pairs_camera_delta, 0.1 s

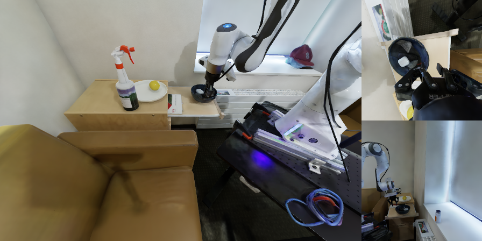R 160 -162 733, -4 54 84, -9 83 -54, 46. Camera 502, 6 -70 -71

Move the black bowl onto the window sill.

position x=-3 y=-2 z=+1 rotation rx=+0.3 ry=-0.1 rz=+0.3 grip=+1
